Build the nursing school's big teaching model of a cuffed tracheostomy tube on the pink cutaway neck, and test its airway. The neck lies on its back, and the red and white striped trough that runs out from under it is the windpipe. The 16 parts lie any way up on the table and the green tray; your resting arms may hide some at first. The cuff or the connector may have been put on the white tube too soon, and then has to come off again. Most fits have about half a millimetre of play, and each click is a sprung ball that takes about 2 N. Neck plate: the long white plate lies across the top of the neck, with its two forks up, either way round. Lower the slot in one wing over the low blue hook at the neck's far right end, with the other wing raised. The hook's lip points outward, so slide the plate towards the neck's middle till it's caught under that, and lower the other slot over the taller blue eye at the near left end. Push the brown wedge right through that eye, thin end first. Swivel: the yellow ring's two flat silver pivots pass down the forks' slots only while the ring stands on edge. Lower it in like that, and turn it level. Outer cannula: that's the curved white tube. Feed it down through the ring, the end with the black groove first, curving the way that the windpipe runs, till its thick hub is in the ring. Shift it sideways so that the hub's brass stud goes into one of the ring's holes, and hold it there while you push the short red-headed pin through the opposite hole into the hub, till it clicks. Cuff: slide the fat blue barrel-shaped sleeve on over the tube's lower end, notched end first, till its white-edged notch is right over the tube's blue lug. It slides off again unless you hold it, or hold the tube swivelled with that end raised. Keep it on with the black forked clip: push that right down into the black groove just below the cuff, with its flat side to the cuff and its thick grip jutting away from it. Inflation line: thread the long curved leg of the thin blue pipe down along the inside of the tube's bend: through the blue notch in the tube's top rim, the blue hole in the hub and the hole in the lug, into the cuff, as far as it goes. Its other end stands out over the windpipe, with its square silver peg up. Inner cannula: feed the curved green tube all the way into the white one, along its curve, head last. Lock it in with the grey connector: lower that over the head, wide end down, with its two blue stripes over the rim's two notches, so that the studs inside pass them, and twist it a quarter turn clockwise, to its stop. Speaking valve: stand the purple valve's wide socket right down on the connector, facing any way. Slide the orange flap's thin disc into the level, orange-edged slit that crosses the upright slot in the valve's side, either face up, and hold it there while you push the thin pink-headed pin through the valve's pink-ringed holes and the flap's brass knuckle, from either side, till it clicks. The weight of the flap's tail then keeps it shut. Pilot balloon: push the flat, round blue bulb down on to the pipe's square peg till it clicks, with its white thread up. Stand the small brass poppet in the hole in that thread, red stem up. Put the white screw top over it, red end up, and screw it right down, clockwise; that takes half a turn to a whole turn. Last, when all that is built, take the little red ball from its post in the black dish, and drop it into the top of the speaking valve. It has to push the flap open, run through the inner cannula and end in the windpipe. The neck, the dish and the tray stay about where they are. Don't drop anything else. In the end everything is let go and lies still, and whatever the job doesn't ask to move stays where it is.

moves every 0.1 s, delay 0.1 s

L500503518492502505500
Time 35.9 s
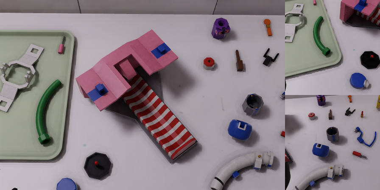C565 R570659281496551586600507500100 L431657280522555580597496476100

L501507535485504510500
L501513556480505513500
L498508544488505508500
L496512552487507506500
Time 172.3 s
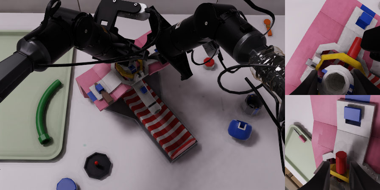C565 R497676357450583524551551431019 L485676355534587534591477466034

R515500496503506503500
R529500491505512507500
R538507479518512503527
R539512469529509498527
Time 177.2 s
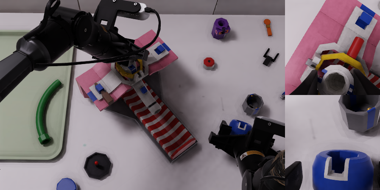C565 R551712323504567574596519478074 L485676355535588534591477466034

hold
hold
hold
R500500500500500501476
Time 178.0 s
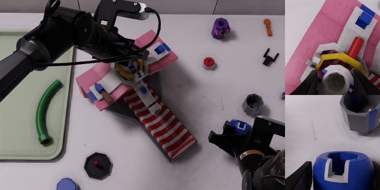C565 R551712323503566575596520478054 L485676355535588534591477466034

hold
R500500500499500500507
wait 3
R498486501499499500500
R495471503499498501500
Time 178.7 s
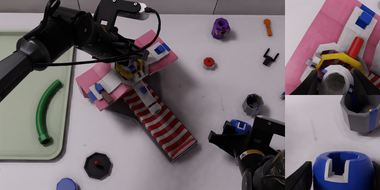C565 R551711324503567574596520479054 L485676355535588534591477466034

R472469509495488504500
R449473513491478507500
R432477509483467508500
R426479503476460508500
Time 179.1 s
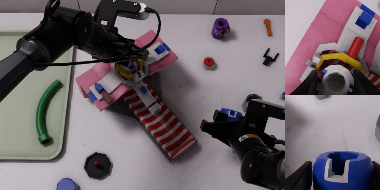C565 R541701328489571570596525490054 L485676355535588534591477466034

R437483489476458502500
R463490484482469496500
R475495476482468488500
R479498471478465483500
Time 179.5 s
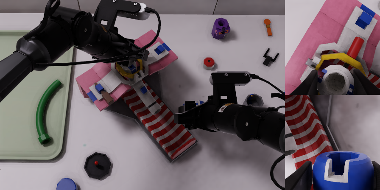C565 R524694328462583542592530523054 L485676355535588534591477466034

R476498465473461481500
R474503473470467480500
R473508484470474478500
R479515497479485484500
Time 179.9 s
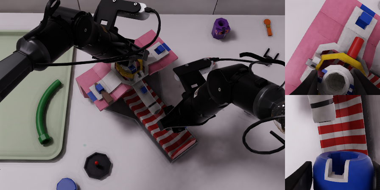C565 R515692323470595503583525549054 L485676355535588534591477466034

R485519504488493490500
R494514503494498495500
R497507500497499497500
R500502497498500497500
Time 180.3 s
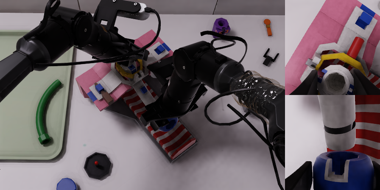C565 R509696325480597488581523554054 L485676355535588534591477466034

R501501496
R501502496
R501502496
R500502497
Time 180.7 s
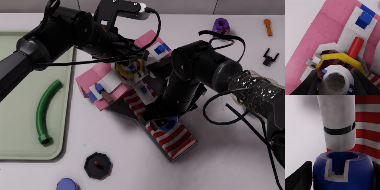C565 R509696325481597487581523554054 L485676355535588534591477466034

hold
hold
hold
hold
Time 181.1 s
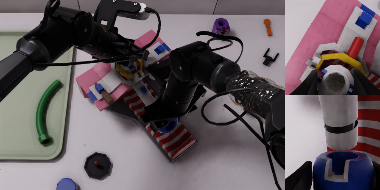C565 R509697325482597486581522554054 L485676355535588534591477466034

R500499502501500501500
R499498504502500502500
R499498505502500503500
R498498506503501504500
R498498506504500504500
R496498507505501505500
R495499507506501506500
R495499507506501506500
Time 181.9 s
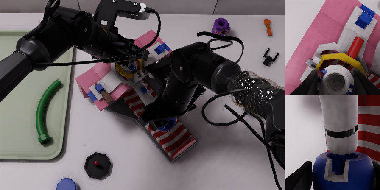C565 R508697326480597489581522555054 L485676355535588534591477466034

R495499508506500506500
R496499508506500506500
R496499508506501506500
R495499509506501506500
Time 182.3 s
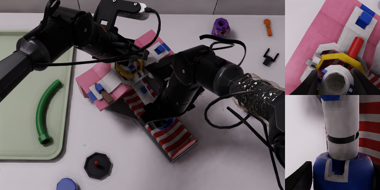C565 R508697326477597493579523556054 L485676355535588534591477466034

R494498510506501506500
R494498510507501506500
R500500500500500500500
R500500500500500500500
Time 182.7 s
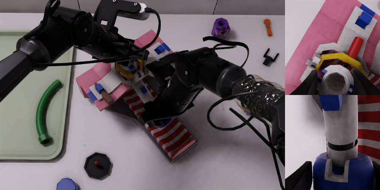C565 R507698328473596497579524557054 L485676355535588534591477466034

hold
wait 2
R499500503502500502500
R498500505503501503500
R497500505504501503500
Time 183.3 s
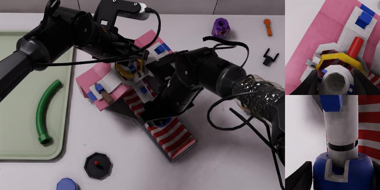C565 R507698328473596497579524557054 L485676355535588534591477466034

R496500506505501504500
R496500507506501505500
R496500507506501505500
R496500507506501505500
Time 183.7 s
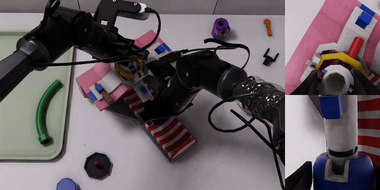C565 R506698329470596501578524558054 L485676355535588534591477466034

R496499508506501505500
R495499508507501505500
R495499508507501505500
R495499508507501505500
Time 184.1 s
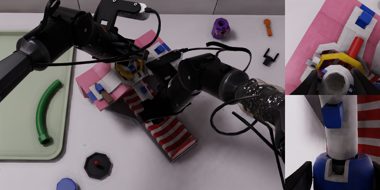C565 R505698331467594506577524559054 L485676355535588534591477466034

R495499508507500505500
R495498508507500506500
R495498508507500506500
R495498508506501505500
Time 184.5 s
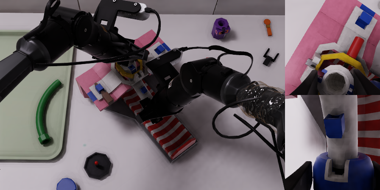C565 R503699333463592511576524560054 L485676355535588534591477466034

R495498508506501505500
R496498508506501505500
R497498507506501505500
R497498507506501505500
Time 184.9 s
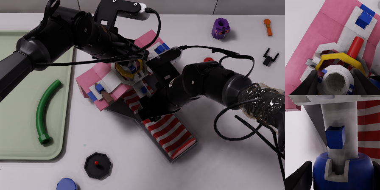C565 R502699334458590516575524561054 L485676355535588534591477466034

R497497507506501504500
R497498506505501503500
R499498504504501502500
R500499503503500501500
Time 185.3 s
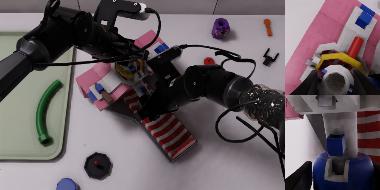C565 R501698336455587520575524562054 L485676355535588534591477466034

R500499502
hold
R501499502
hold
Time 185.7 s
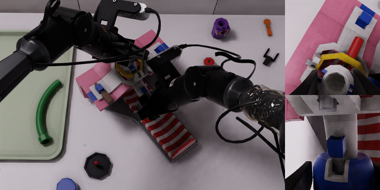C565 R501698336455587520574524563054 L485676355535588534591477466034

hold
hold
hold
hold
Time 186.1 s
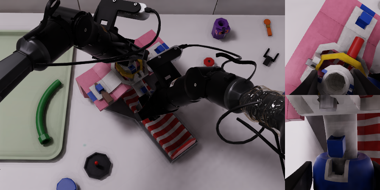C565 R501698336455587521574523563054 L485676355535588534591477466034

R499499501501500501500
R498499502
R497499503503500502500
R496499503503500502500
R496499504503500502500
